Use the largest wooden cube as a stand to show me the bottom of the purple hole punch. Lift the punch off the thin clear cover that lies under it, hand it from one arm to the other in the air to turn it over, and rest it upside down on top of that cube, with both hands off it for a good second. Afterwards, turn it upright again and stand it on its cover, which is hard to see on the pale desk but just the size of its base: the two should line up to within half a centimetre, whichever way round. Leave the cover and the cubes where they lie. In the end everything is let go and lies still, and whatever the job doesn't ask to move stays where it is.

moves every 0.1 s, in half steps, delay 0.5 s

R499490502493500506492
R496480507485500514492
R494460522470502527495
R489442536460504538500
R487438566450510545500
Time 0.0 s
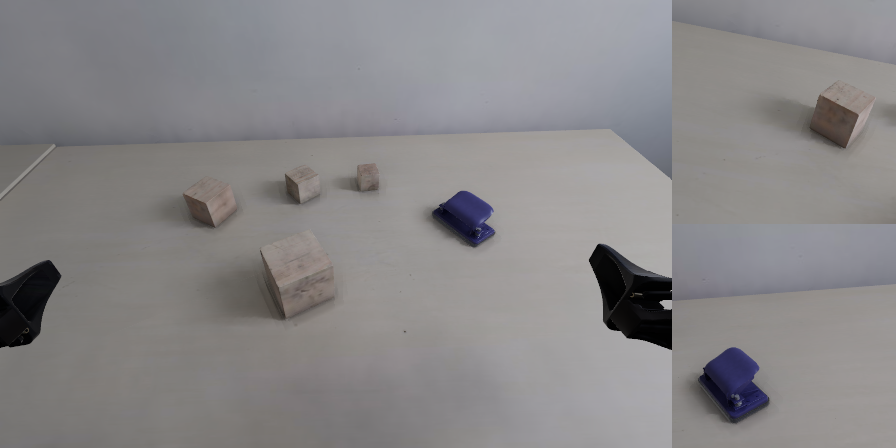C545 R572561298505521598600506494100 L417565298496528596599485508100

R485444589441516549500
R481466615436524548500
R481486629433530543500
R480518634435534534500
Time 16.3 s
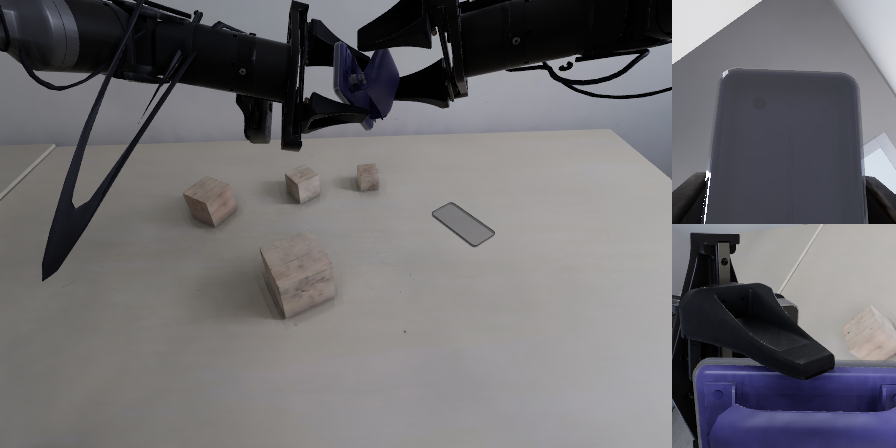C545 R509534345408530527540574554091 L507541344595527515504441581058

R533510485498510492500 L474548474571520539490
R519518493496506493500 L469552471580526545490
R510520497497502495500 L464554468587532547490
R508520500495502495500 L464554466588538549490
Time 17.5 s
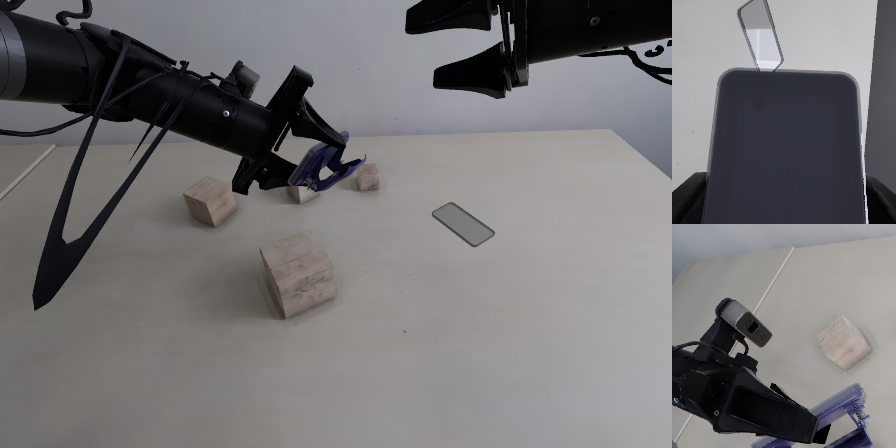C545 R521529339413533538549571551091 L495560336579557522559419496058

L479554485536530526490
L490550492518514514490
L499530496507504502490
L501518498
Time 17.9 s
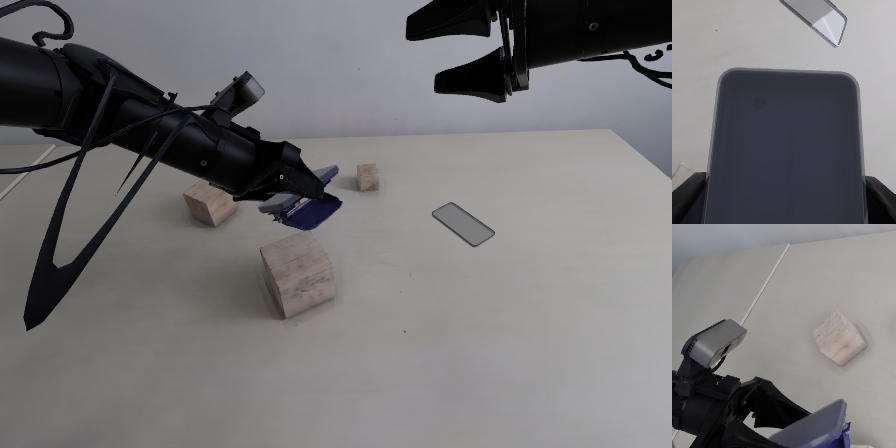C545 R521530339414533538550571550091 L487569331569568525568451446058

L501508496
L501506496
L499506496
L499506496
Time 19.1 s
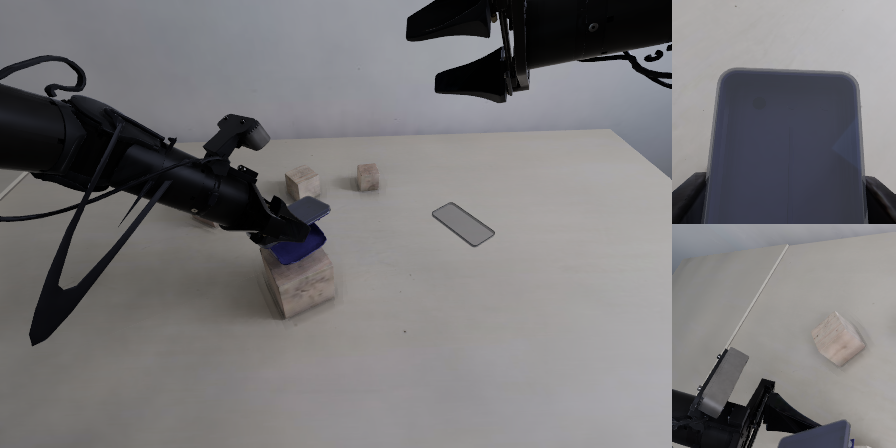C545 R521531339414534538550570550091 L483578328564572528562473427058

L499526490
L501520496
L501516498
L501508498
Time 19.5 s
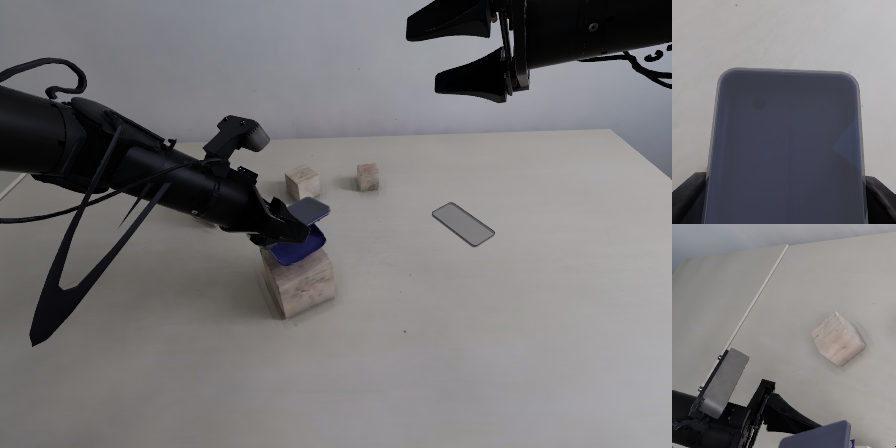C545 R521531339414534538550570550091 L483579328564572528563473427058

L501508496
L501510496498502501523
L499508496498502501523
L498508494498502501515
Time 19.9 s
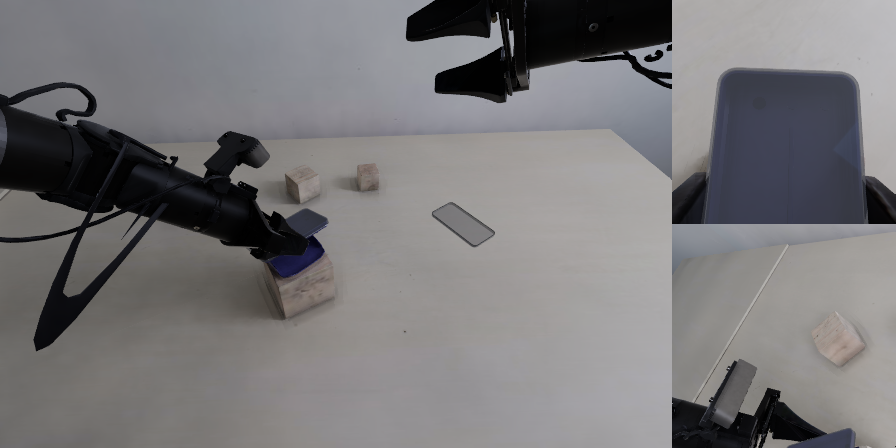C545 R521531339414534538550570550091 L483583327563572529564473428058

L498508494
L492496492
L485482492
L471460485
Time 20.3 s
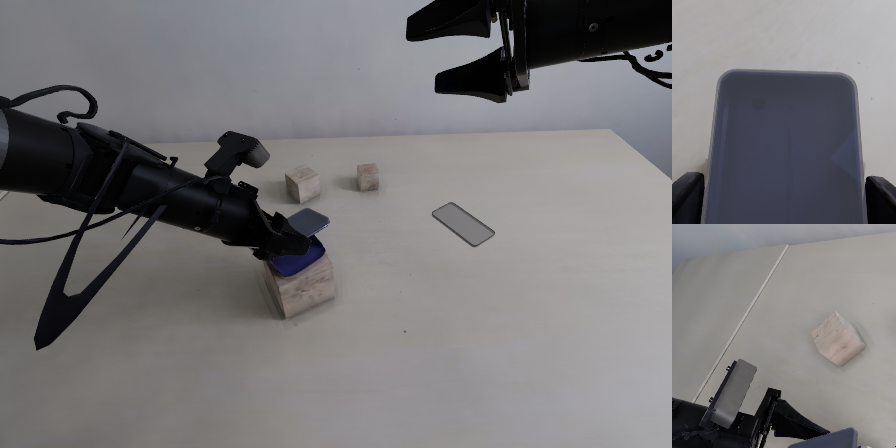C545 R521531339414534538550570550091 L483583327564571530564473428064

L457442479
L454446475
L458458476
L474476482
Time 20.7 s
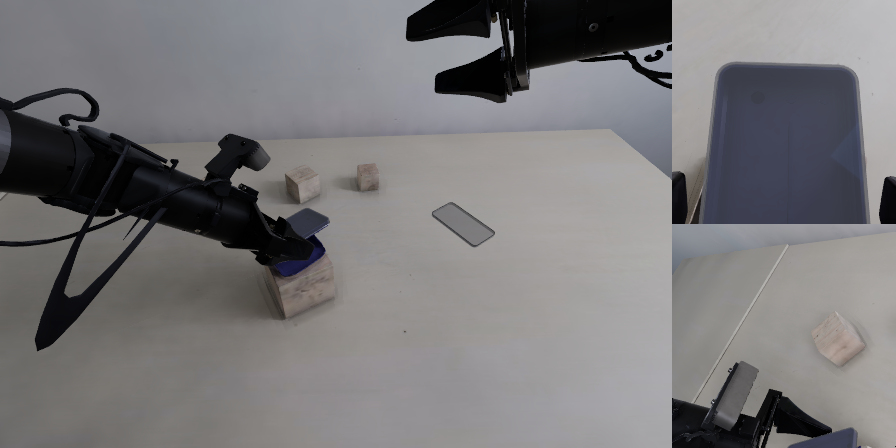C545 R521531339414534538550570550091 L483583326563572529563473427079

L487488489
L494494493
L497494495
L497494495
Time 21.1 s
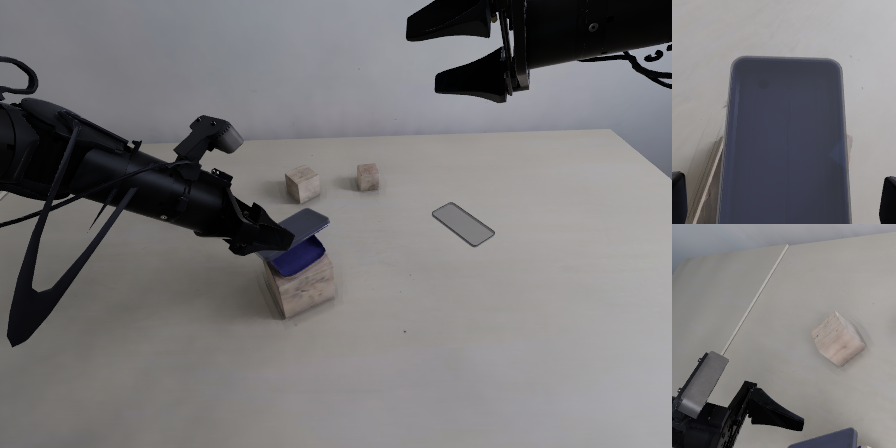C545 R521531339414534538550570550091 L478577325564571529563473427079

L497494495
L497494497
L499496498
hold
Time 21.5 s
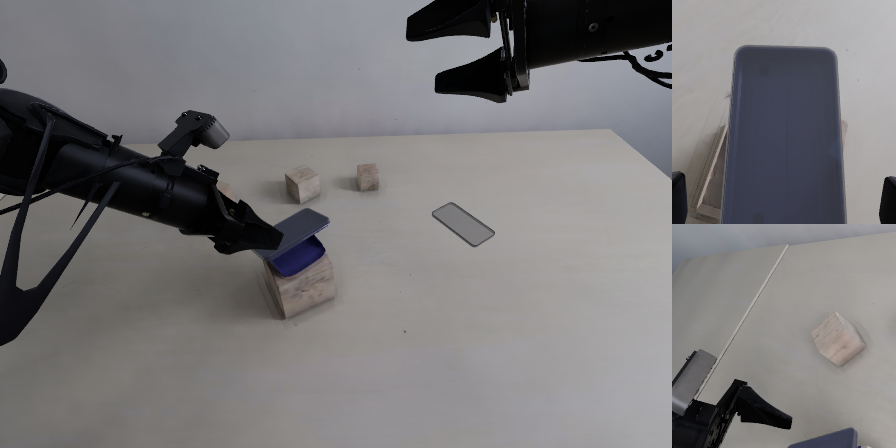C545 R521531339414534538550570550091 L475574323564572528563473427079

hold
hold
hold
hold
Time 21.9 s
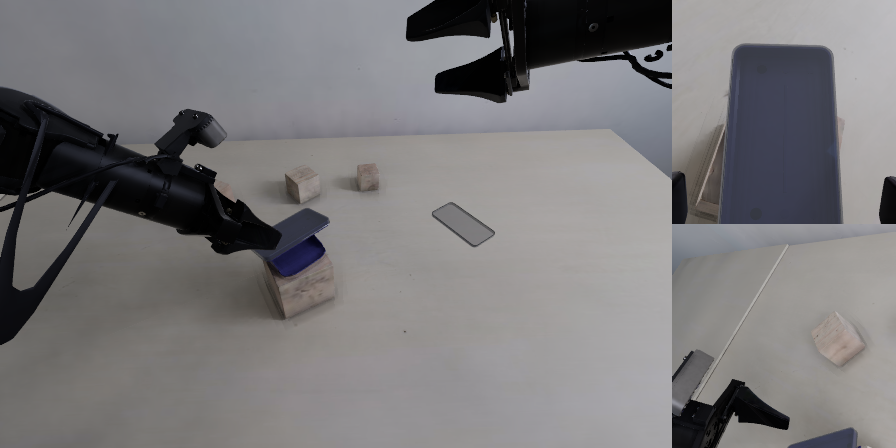C545 R521531339414534538550570550091 L474574322564572528563473427079

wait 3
L511506509501498502500
L523514517
L538528527
L547540537
L545540536
L537538529
L522524521
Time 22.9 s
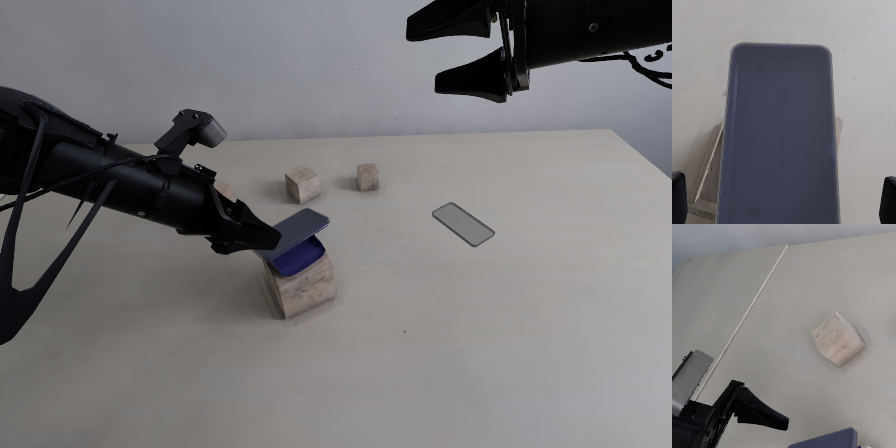C545 R521531339414534538550570550091 L474574322564572528563472427079

L510512516
L506504513
L505502511
L503502512
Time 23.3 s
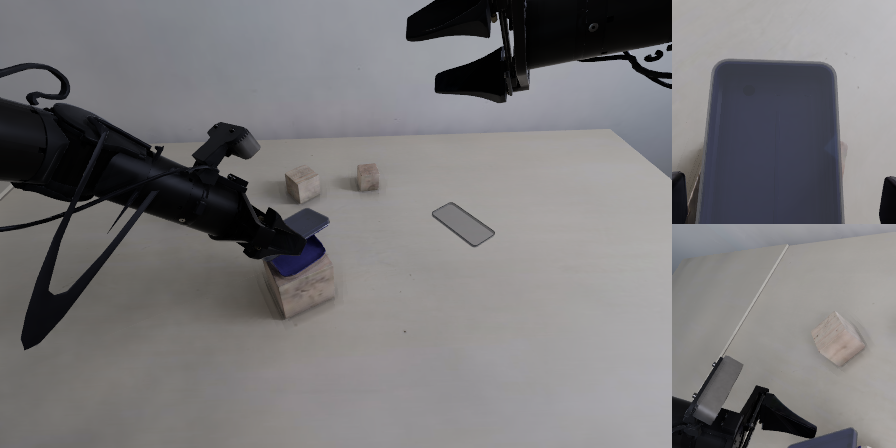C545 R521531339414534538550570550091 L482580325563573527563472427079

L503502512
L502502508
L501502504
hold
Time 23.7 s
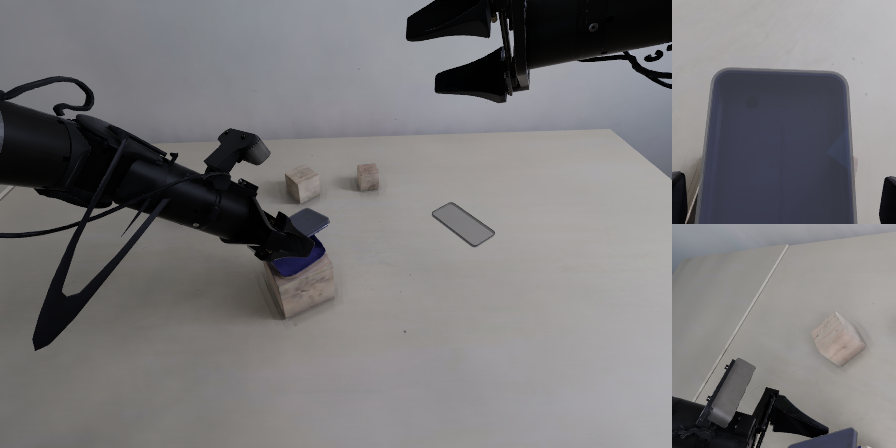C545 R521531339414534538550570550091 L483582326563572528563472428079

hold
hold
L500500500500500500465
L500500500500500500465
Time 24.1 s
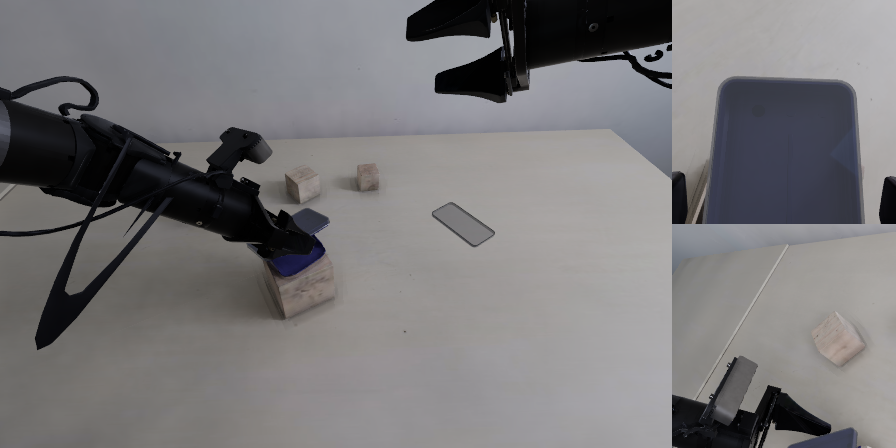C545 R521531339414534538550570550091 L483582327563572529564473428079

L500500500500500500479
L500500500500498500487
L500500500500498500487
L500500500500500500487
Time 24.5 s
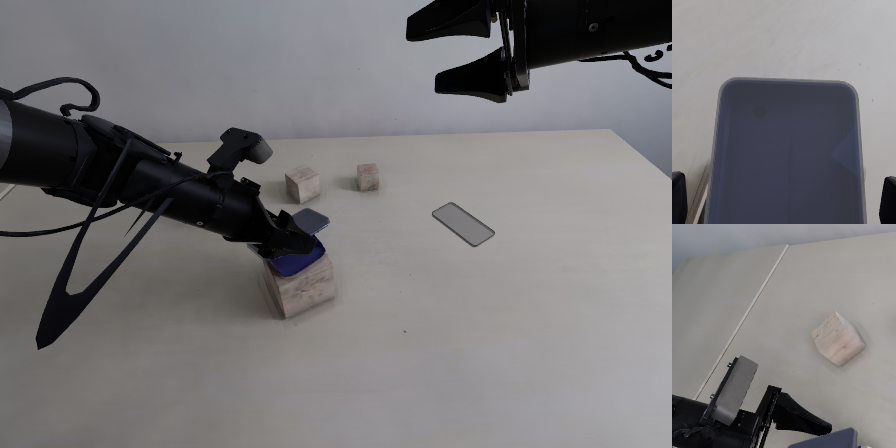C545 R521531339414534538550570550091 L483582328563572529564473428072

L502484499
L504470499
L504446501497498497490
L504424501496496493490
L513418503483486484490
L519424507473476476490
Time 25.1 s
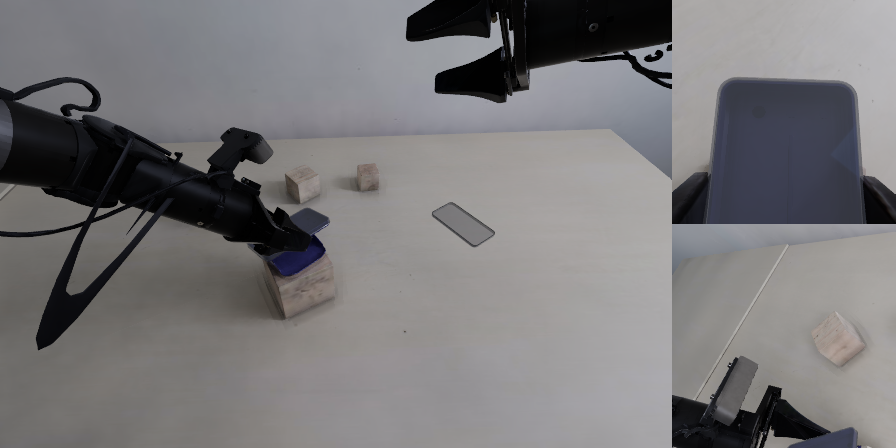C545 R521531339414534538550570550091 L483582328563572529564473428058

L524434512460466467490
L529440515453462463490
L535440522440456456490
L542440526430450448490
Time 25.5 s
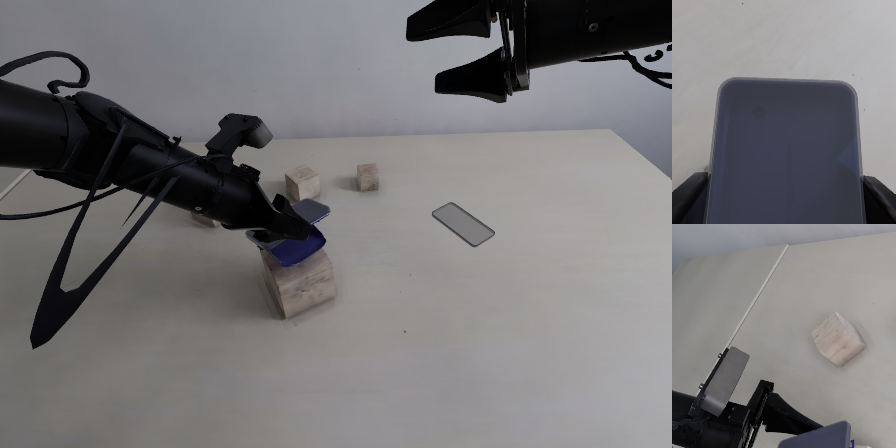C545 R521531339414534538550570550091 L484577328563573528566471431058

L545436529423448444490
L545430529418450443490
L543426530416454442490
L543422530414458442490
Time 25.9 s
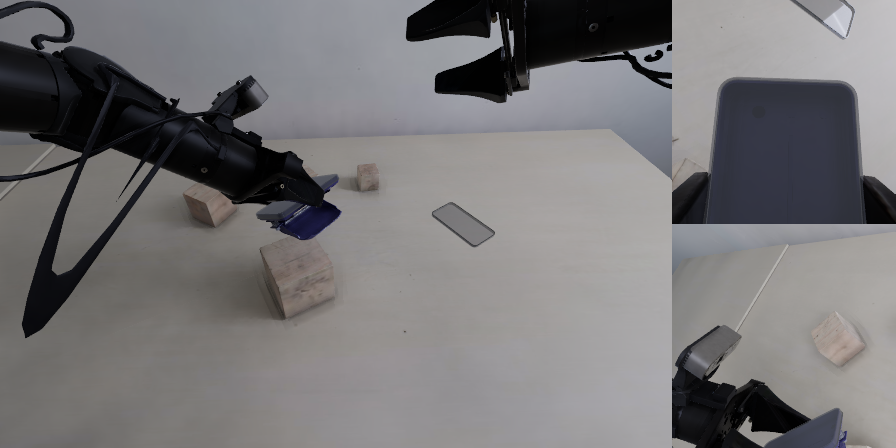C545 R521531339414534538550570550091 L489568330569568525570447452058

L541418528414464442490
L538414527412466443490
L531416523417474446490
L525418522422478449490
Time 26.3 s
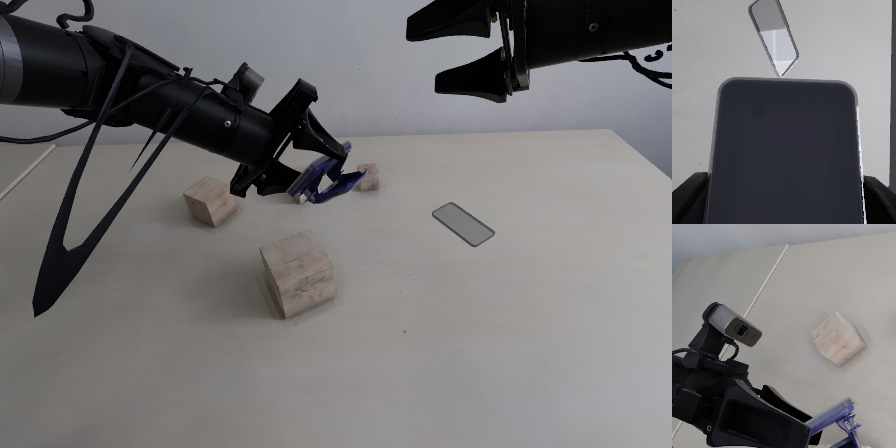C545 R521531339414534538550570550091 L496560335579557521558419502058

L517430516439486458490
L511440511454492467490
L505456503476498480490
L501466498488500487490
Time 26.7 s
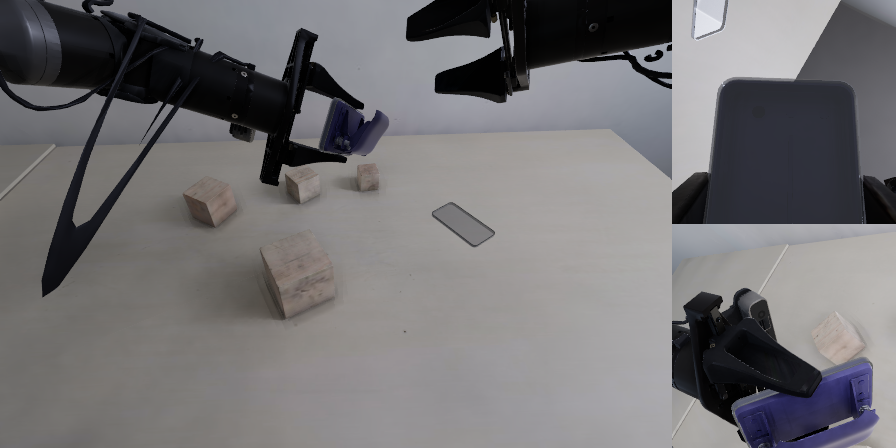C545 R521531339414534538550570550091 L503550341589542517527420553058

L498474494498502492490
L498476494500502494490
L498476494500502494490
L498476494500502494490
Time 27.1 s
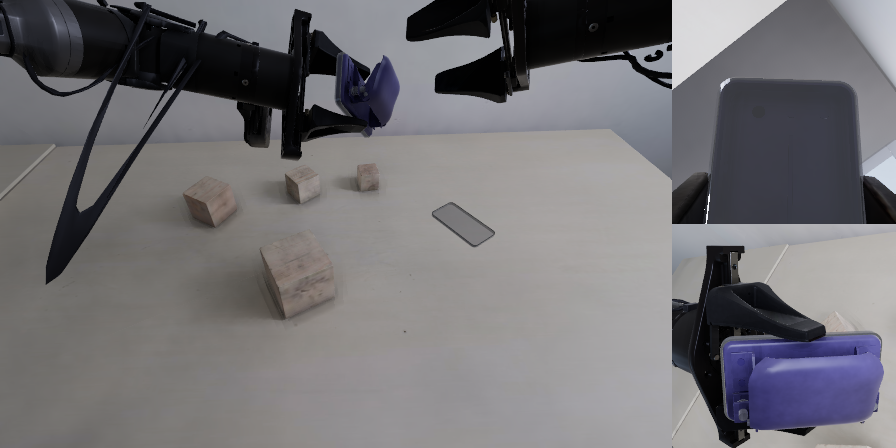C545 R521531339414534538550570550091 L507543345594529516506439579058

L497478497500502494490
L497482497
L498486499
L499490498
L499492498
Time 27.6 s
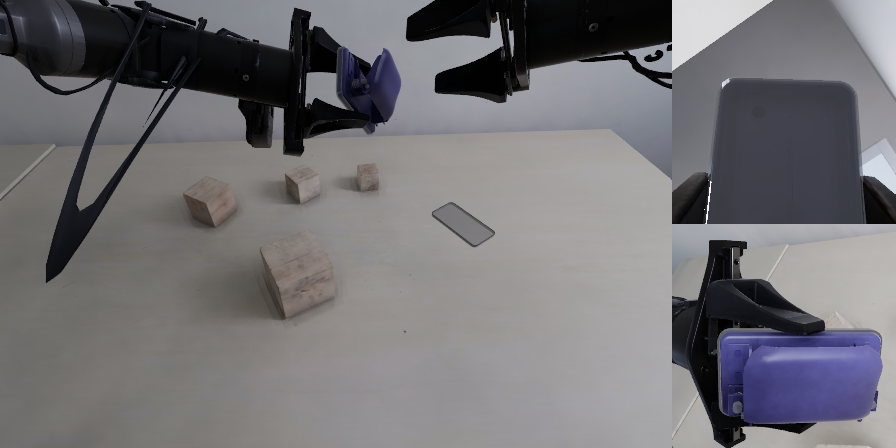C545 R521531339414534538550570550091 L507542345595528515504442581058

L499496498
hold
hold
hold
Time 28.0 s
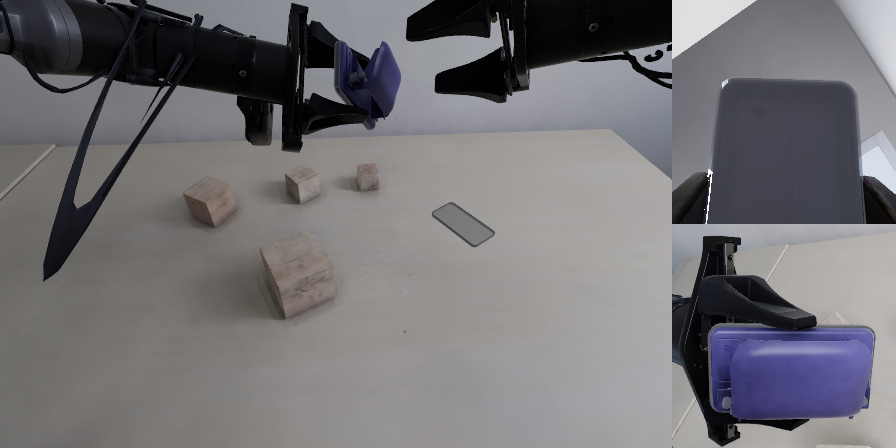C545 R521531339414534538550570550091 L507541345596526514503442582058

hold
R486506508500498506500
R473510516502498514500
R455518527500496516500
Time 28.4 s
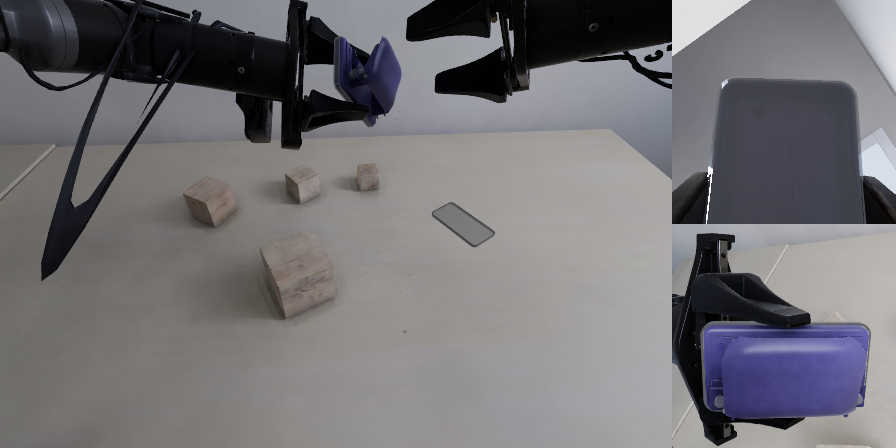C545 R521531339414534538550570550091 L507540344596525515503442581058

R439526533500496516500
R440524531499496511500
R447518525498496507500
R467510517
R482500511
R492496508
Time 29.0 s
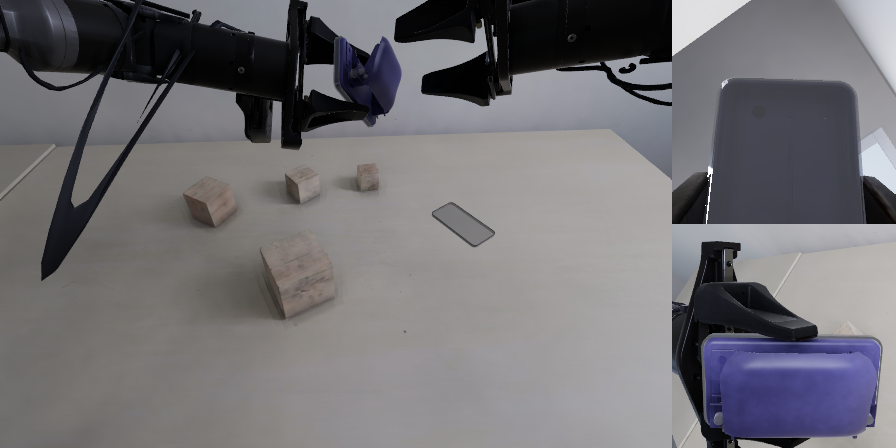C545 R518531341412529538546572552091 L507540344596525515503442581058

R493496506
R493496506502498501466
R493496506502498501466
R495496503501500502480
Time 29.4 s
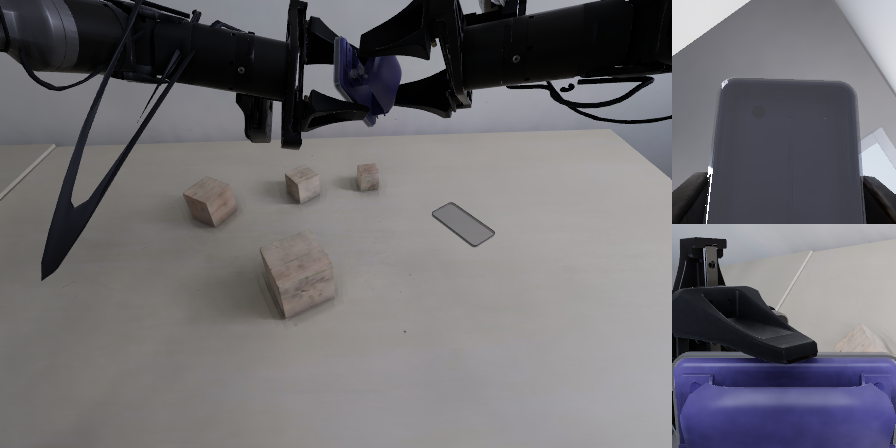C545 R510536344410526536542575551091 L507540344596525515503442581058

R496498501501500502486
R498498501501500502486
R498498501500500500486
L502500499500500500523
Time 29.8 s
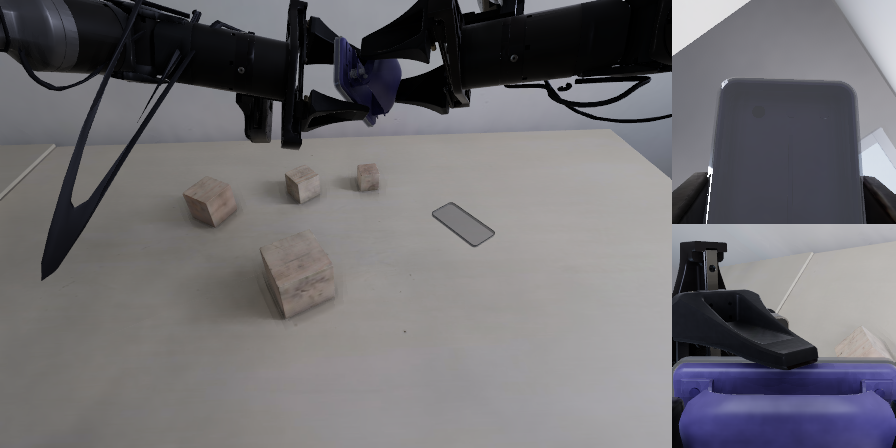C545 R510535345410526536542575552075 L507540345596525515503442581058

L500500500500500500523
L502502499500500500515
R499494498 L502510501
R499494498 L487508499
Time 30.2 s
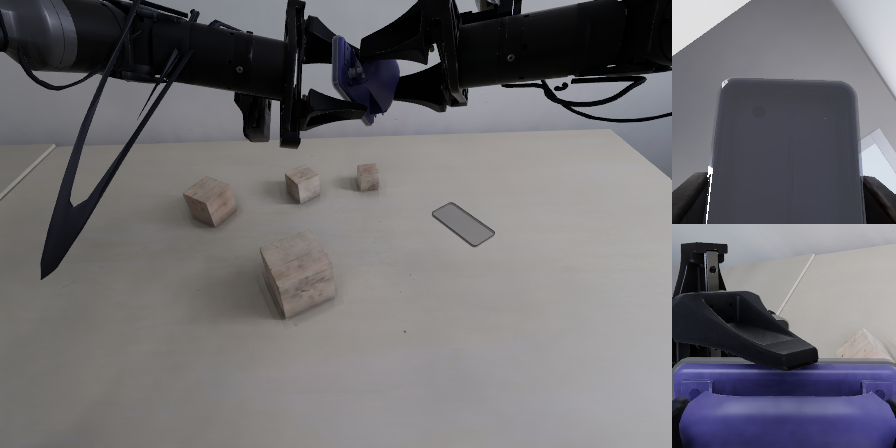C545 R509535345410525536541575552072 L506540345596525515503441581058

R501494498 L475504499
R501510498491498496490 L452498492499498504500
R499526496481496493490 L433494489502498506500
R505558497460498484490 L432496487500498506500
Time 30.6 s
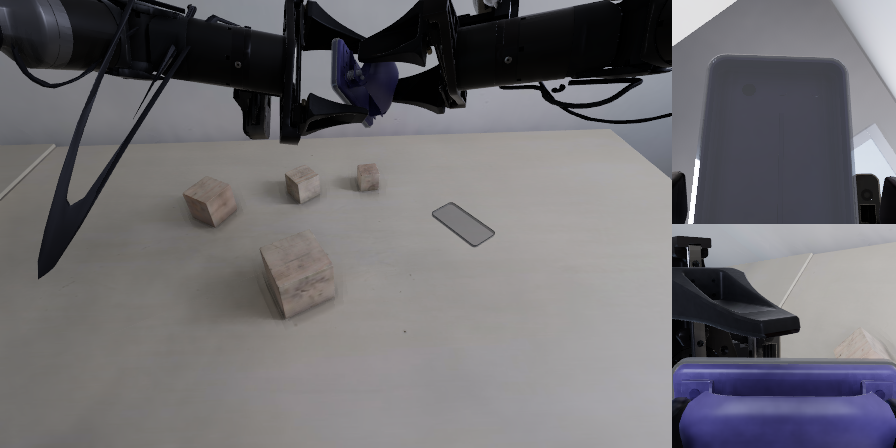C545 R509536345410526536542575552072 L506538345596524515501441581079

R510586497442500476490 L442500487500498506500
R523610500427508466490 L466506490
R535624501420516457490 L482512495
R556626508422528451490 L491514498
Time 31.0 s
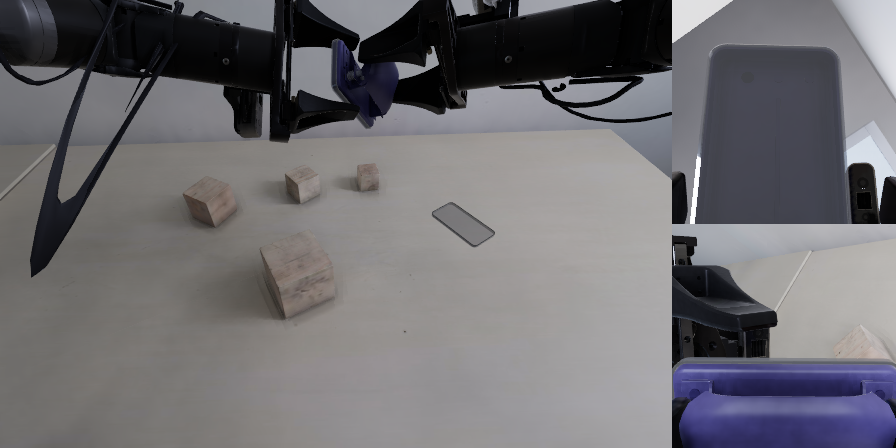C545 R509536345410526535542575551072 L504537344596523515501441581079

R570624512425536446490 L495514497
R586614520435548443490 L496514499
R597606528441554441490 L496514499
R609594535453562440490 L496510499
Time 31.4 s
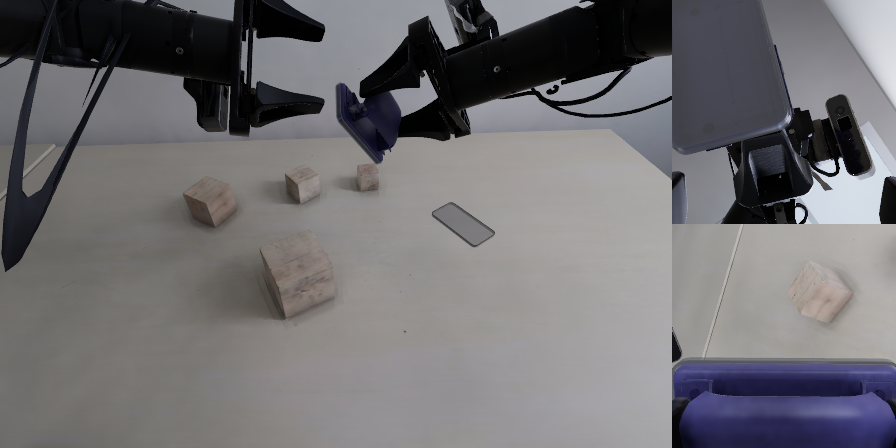C545 R512550346417549525555580524072 L494534342596524517501441580079

R617584541462568438490 L496506501
R623570550475574436490 L498504501
R627560555483578436490
R618554555493572442490
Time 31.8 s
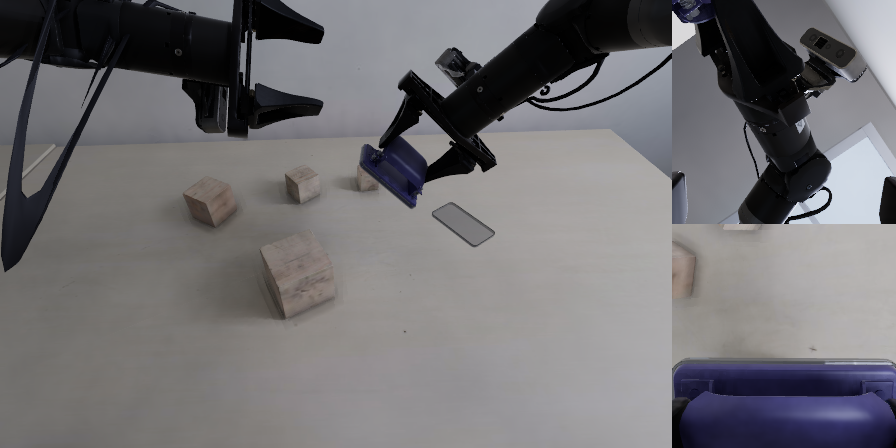C545 R521567348437576514575565485072 L494534342595524517501441581079

R610554553500566446490
R571554535499540465490
R538554519497520480490
R517536508495506491490
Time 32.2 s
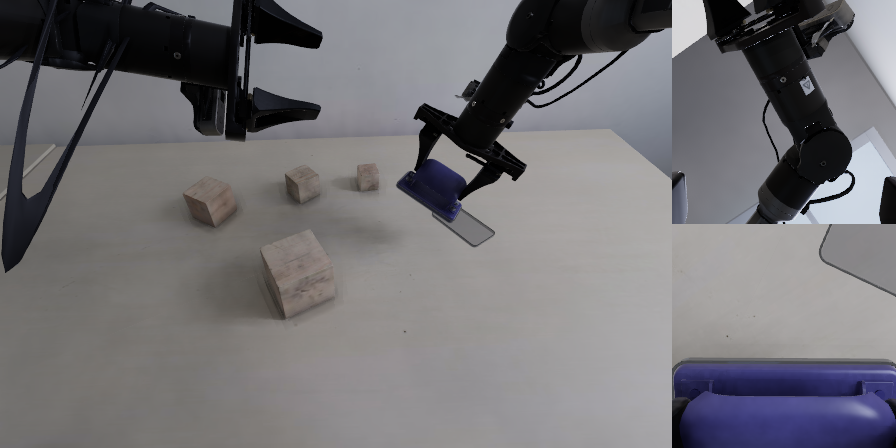C545 R538581354471595510578530445072 L494535342595526517502441581079

R510516506
R508502506
R508498506
R507498504
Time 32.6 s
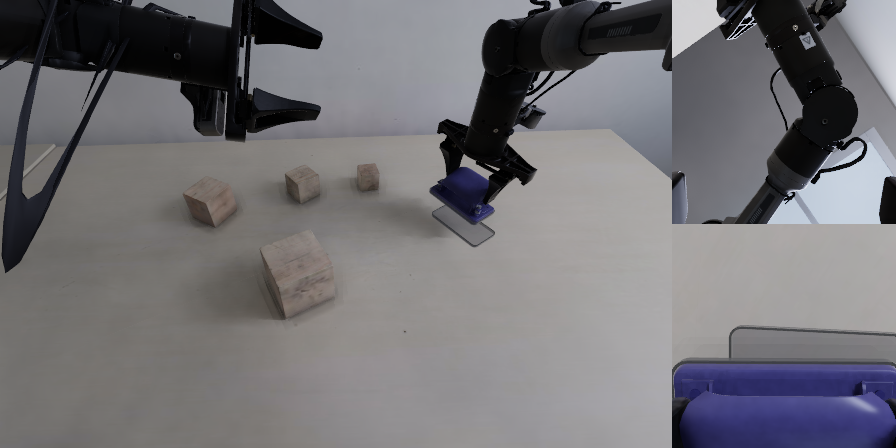C545 R555592362505599510557505418072 L494536342595526517502441581079

R509498504
R507500502
R505500503
hold
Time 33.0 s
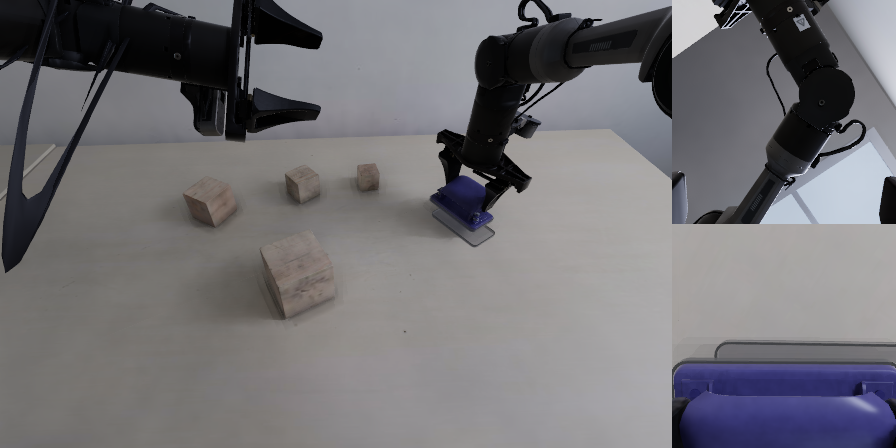C545 R556595362506600507556503417072 L494536342595526517502441581079

hold
hold
hold
R500510494
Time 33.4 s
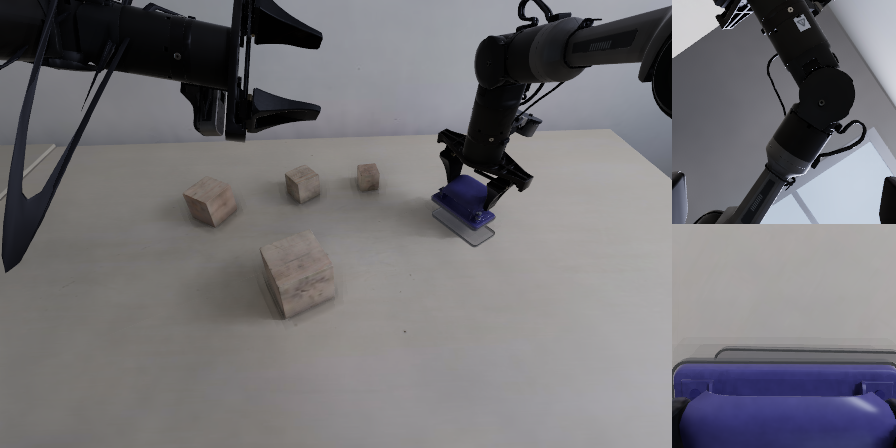C545 R556595363508599508556502417072 L494536342595526517502441581079

R501520487499500498490
R502528483497502497490
R502530479495502497490
R502526485
R501524489
R500516492
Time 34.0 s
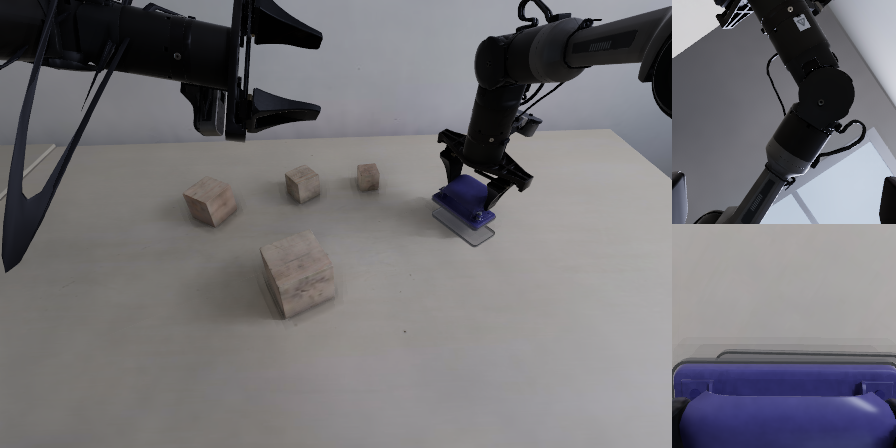C545 R557596363508599508556502417072 L494536342595526517502441581079

R500512492
R500510492
R500508492
R500508492
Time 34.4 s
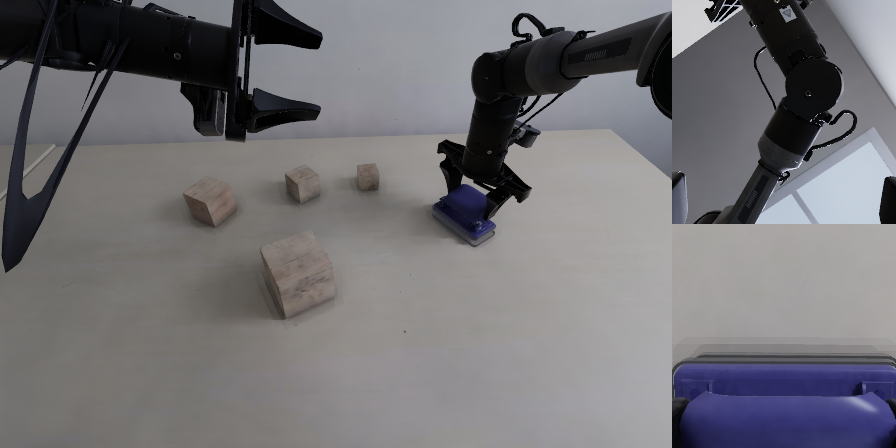C545 R557599361509599507555501417072 L494536342595526517502441581079

R500508494
R501504496
hold
hold
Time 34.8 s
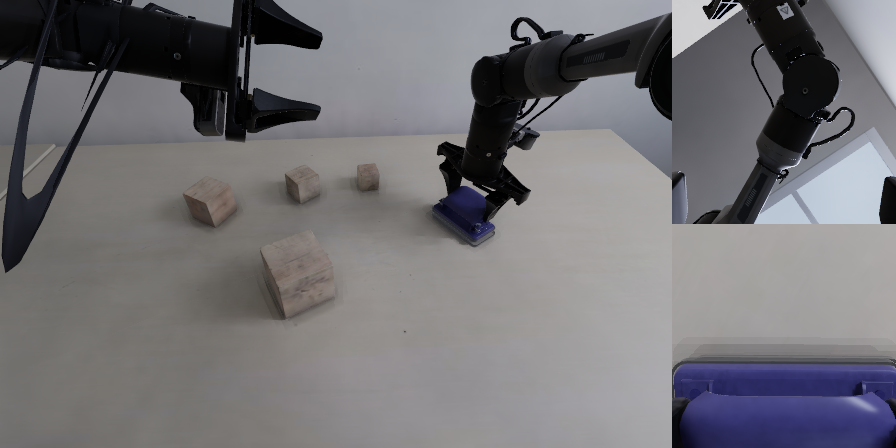C545 R557600361509599508555501417072 L494536342595526517502441581079

hold
hold
R500502500
R500506500
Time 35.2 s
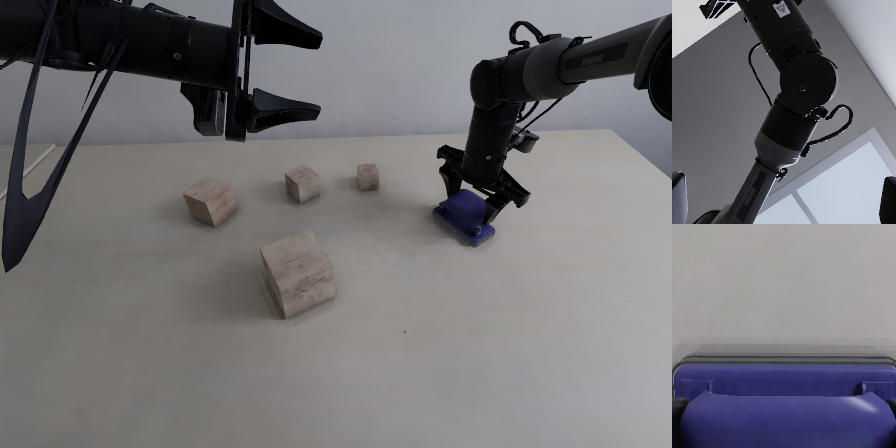C545 R557601360509599507555500417072 L494536342595526517502441581079

R500508500
R500508500
R500506500
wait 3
R500504500500500500520
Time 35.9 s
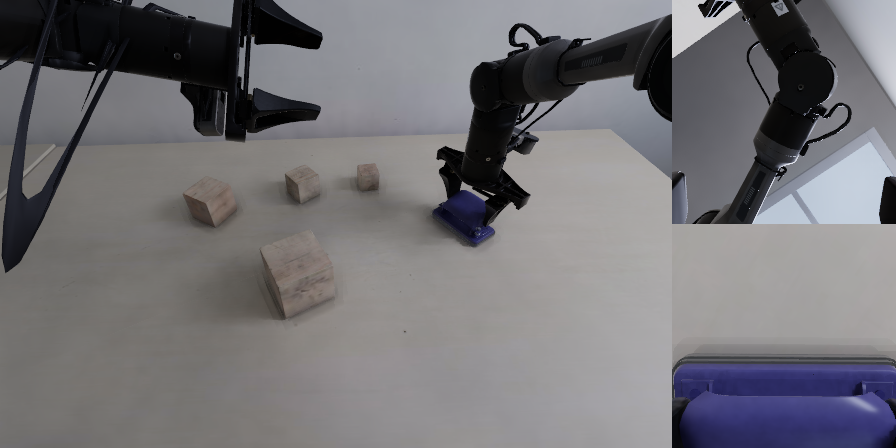C545 R557602360509599507555500417072 L494536342595526517502441581079

R500504500500500500520
R500504500500500500514
R499504498
R498486494
R498468492
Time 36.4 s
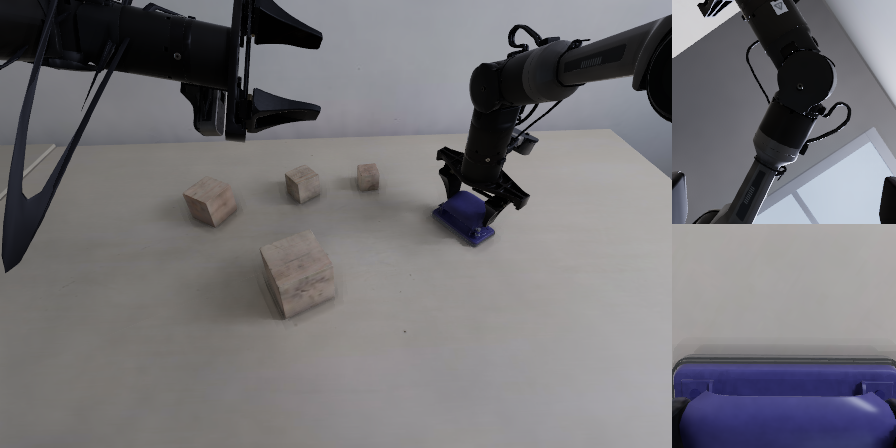C545 R557602360509599507555500417075 L494536342595526517502441581079

R494434487502500501500
R491402484507498502500
R491398484511498503500
R491410484512498505500
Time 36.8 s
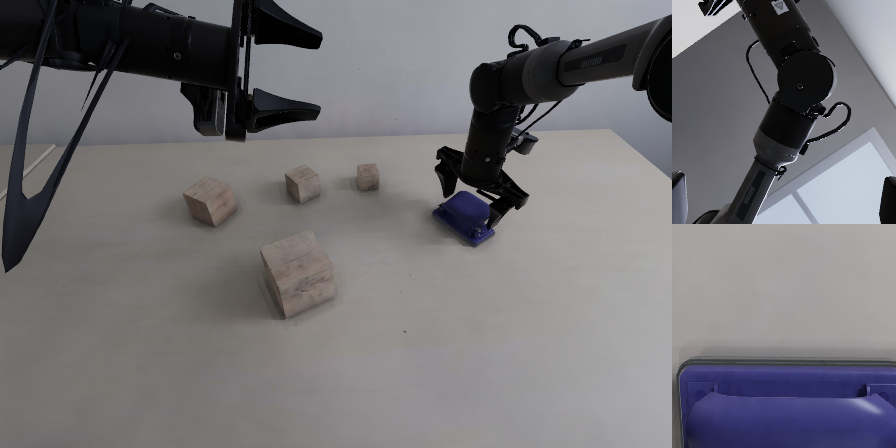C545 R557602360509599507555501417091 L494536342595526517502441581079

R494446485507498504500
R496476486
R494494487
R495498489
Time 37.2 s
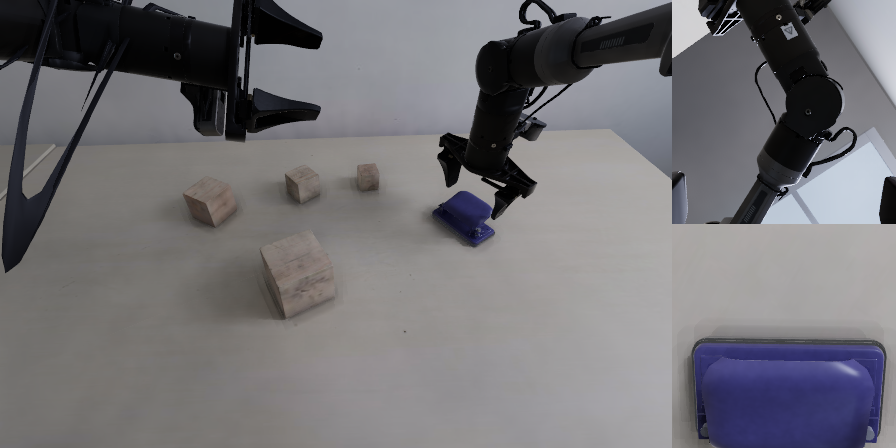C545 R557595359509599509556502417091 L494536342595526517502441581079

R495496491
R496496493
R496496493
R499496496
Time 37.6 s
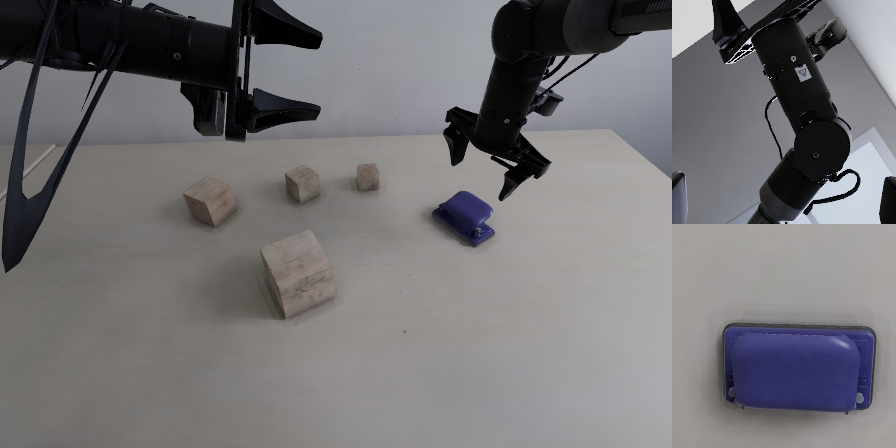C545 R556584359508598516556509418091 L494536342595526517502441581079

hold
hold
hold
hold
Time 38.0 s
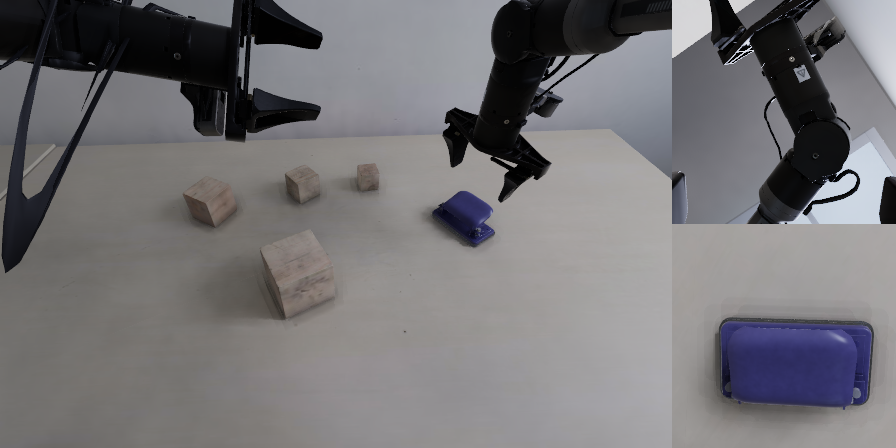C545 R556584358508599515556508418091 L494536342595526517502441581079

hold
hold
hold
hold
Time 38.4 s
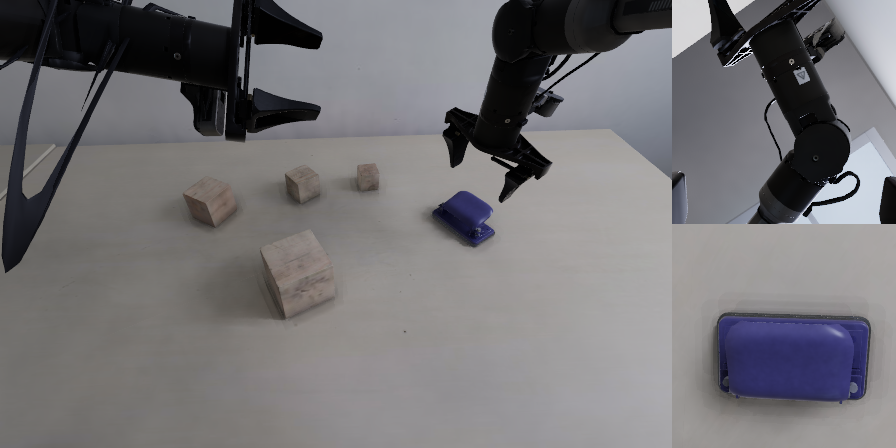C545 R555583357507599515556508418091 L494536342595526517502441581079

hold
hold
hold
hold
